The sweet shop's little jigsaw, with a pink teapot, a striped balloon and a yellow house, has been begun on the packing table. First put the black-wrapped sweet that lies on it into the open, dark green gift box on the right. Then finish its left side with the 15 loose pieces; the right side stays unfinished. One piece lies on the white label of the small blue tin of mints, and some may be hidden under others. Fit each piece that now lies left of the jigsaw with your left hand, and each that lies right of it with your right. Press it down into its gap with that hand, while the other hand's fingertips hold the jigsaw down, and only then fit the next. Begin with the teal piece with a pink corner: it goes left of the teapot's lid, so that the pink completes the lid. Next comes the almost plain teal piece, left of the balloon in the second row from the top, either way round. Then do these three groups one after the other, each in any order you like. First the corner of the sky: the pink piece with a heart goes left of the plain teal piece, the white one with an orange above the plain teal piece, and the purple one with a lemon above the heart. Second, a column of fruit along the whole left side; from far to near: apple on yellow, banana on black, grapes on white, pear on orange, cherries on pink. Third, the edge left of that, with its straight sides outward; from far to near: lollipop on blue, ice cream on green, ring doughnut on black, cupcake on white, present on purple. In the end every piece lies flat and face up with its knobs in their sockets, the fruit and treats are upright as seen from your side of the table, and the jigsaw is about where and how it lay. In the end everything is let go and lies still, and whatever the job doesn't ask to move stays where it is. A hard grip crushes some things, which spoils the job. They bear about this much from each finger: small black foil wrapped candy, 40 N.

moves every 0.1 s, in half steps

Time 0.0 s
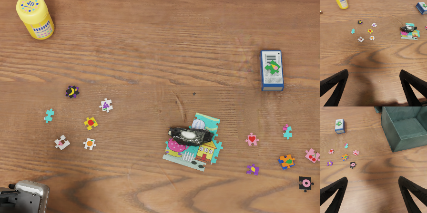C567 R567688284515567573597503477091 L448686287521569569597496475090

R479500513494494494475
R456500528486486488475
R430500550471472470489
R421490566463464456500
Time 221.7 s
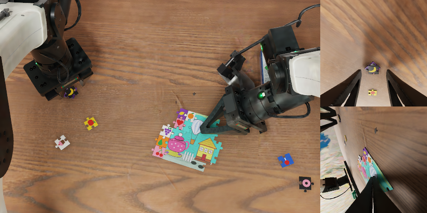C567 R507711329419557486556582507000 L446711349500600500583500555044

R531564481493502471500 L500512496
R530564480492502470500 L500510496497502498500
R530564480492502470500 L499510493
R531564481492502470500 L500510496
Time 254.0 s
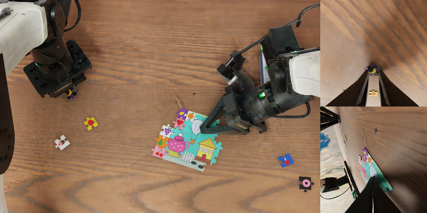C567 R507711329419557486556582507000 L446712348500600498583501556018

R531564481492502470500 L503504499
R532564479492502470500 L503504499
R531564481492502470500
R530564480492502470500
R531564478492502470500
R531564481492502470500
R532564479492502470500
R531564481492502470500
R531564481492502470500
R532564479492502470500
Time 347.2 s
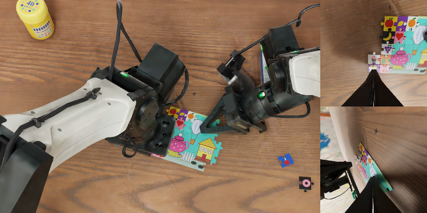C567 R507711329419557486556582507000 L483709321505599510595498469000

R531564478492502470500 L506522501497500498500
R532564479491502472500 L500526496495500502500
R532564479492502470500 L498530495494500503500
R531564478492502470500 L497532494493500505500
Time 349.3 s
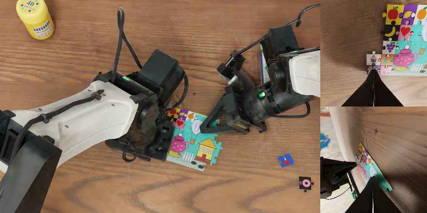C567 R507711329419557486556582507000 L482712319504600506595498469000

R499462511511502501500 L507464513511500493500
R498456512512502502500 L510460515511500493500
R498456512512500502500 L515462513515506497500
R499456511511500501500 L520464509520510502500
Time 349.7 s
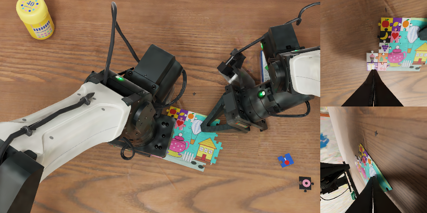C567 R508711330420558487558581508000 L484707320508599512595496468000

R509438505509502496500 L541466509545524509500
R520422502511504488500 L555474508569538516500
R556424481515510465500 L555486504582542530500
R591438462514514446500 L544496504587540542500
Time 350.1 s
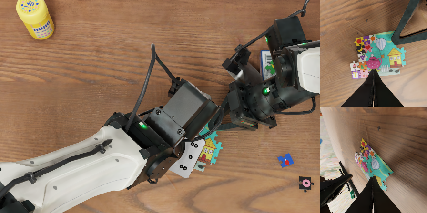C567 R513705327428569489568573509000 L497703319514589543586510450000

R620462439510520430539 L528504511584532547500
R631482431509524420539 L515508513577524551500
R635492427511528416521 L492526514554510547500
R641492426512532415500 L478538511535502540500
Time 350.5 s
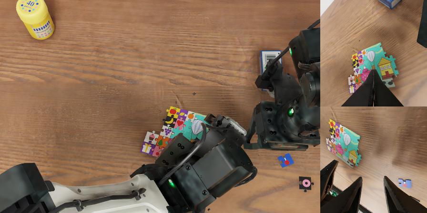C567 R532703316461592498592539506038 L504705319511571570575540447000

R630496433512532422500 L474526513521498528500
R618498438513530432500 L481514512512498519500
R584510453510524453500 L488508509508500514500
R556516465508518470500 L492508507507500511500
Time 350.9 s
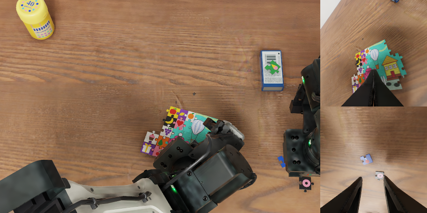C567 R548705308494600505600507496038 L502706320507568573572547449000

R529510482506512485500 L492510507506500510500
R512500486505508496500 L493510505506500510500
R502494492506508501500 L492510502504500509500
R498492492505506503500 L495506502503500506500
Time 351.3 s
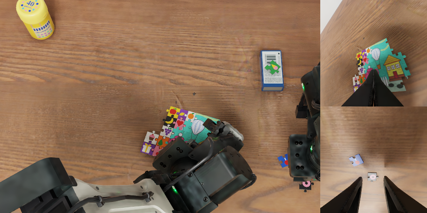C567 R551706307500600506600501495038 L501707321505567574571550450000

R497492489505506503500
R496492491504506505500
R496492495504504505500
R495496497
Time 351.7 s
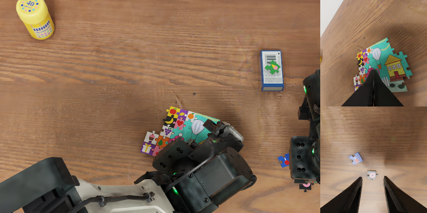C567 R551706306500600507600501493038 L501707321504566575570552451000

R495498497
R497500498
hold
hold
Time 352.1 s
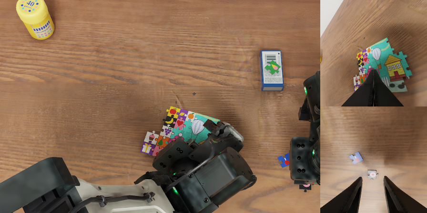C567 R551705306499600508600502492038 L501707321504566575570552451000

hold
hold
hold
hold
R498518499494502499500 L502508497497500501500
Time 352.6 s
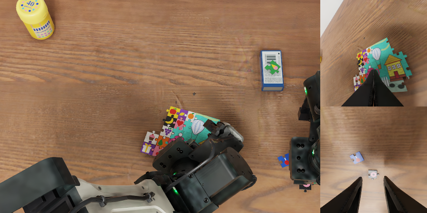C567 R551705306498600508600502492038 L501707321504566575570552451000

R498536496486502497500 L501518494495500504500
R499544490481502496500 L499522493496500507500
R501542487481502496500 L498518495497500505500
R498528492488500498500 L498512499498498503500
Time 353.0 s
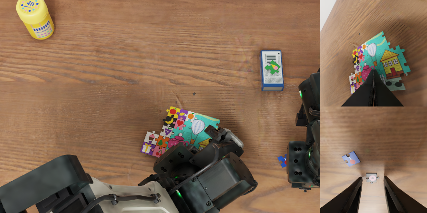C567 R551711304499600501600501491038 L501711319502568573567553449000

R499522493488500498500 L497510501
R498518495490500497500 L497508501499498502500
R499514497494500499500 L497508501
R497508501 L497508501
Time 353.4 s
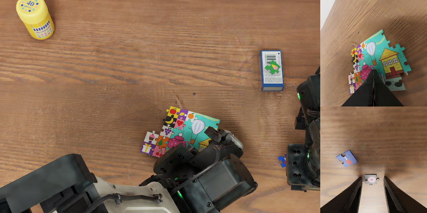C567 R551712303500600498600500491038 L500712319501568574567554449000

R497508501 L497506501
R497508501 L498506499
R498508499 L498508499
R497506501497500498479 L498506499
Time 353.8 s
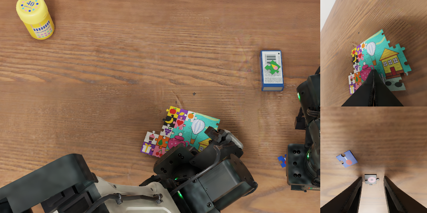C567 R551712303500600498600500491032 L500712320501567574567554449000

R496504502497500498479 L498506499
R496504502498500499490 L498506499
R496504502497500501494 L500506500
R496504502497500501494 L501506498
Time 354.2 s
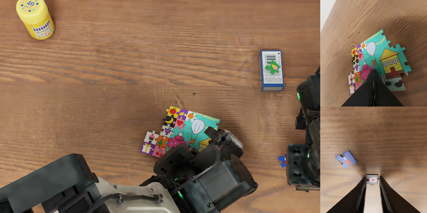C567 R551712303500600498600499490023 L500712320501567574567554450000

R496504502497500501494 L501506498
R496504502497498501504 L501506498
R496504502 L502506497
R496504502 L502506497
R496504502 L501506498
R497496505502500501500 L498514492492502502500
R498486508506500501500 L496524486489504503500
R497476514512500502500 L495530481486504504500
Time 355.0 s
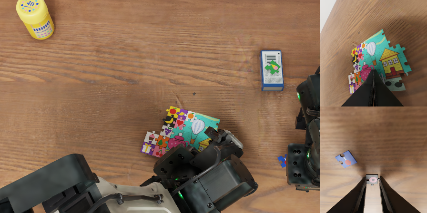C567 R551712303500600498600499490023 L500712320501567574567555450000

R496466519517500503500 L490538476483506506500
R487452532515494502500 L488544473481506505500
R477446537511488501500 L487552470478508506500
R450454575507472499500 L487550470478508506500
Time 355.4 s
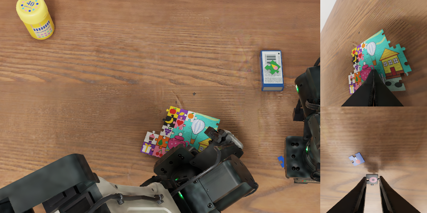C567 R549707307499600502600501493023 L500712320501567574567555450000

R428466606507460499500 L485552469477508508500
R419486619504450498500 L485552469477508508500
R422494617502448497500 L487550470478508506500
R420494618502446497500 L487550470478508506500
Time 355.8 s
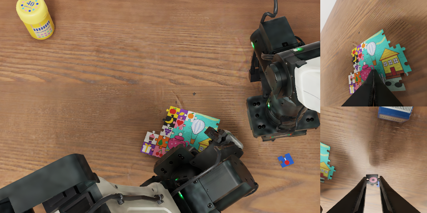C567 R535705326499600503599501516023 L500712320501567574567555450000

R416494616502442497500 L487550470478508506500
R400494600502434497500 L485550469478508506500
R389494587502428497500 L485552469477508508500
R375494542501422498500 L485552469477508508500
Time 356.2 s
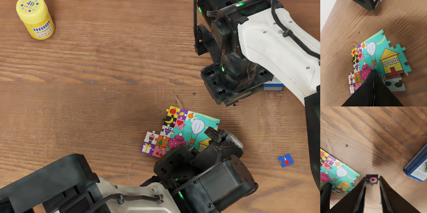C567 R518705342499600501589500546023 L500712320501567574567555450000

R370496507503418499500 L487550470478508506500
R372496467501418498500 L487550470478508506500
R375496448501422498500 L487550470478508506500
R391502450501430498500 L485550469478508506500
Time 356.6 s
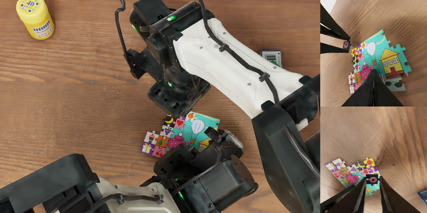C567 R496705336499600501563500578023 L500712320501567574567555450000

R404506462501436498500 L485550469477508508500
R439520482501456498500 L485552469477508508500
R468530496501472498500 L487550470478508506500
R491528504499484497500 L487550470478508506500
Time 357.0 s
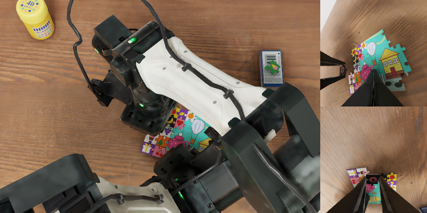C567 R486708330500600499545501589023 L500712320501567574567555450000

R498520508499490497500 L487550470478508506500
R498514508501492498500 L485550469478508506500
R498510508501494498500 L485550469477508508500
R498508508 L485552469477508508500
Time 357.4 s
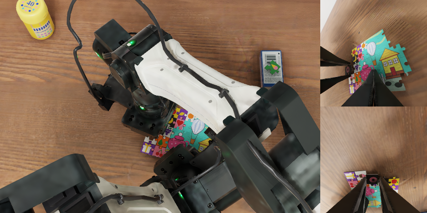C567 R487711330501600498543502590023 L500712320501567574567555450000

R499508506 L487550470478508506500
R498504508 L487550470478508506500
R498502508 L487550470478508506500
R499502506 L485552469478508506500
R499502506 L485550469477508508500
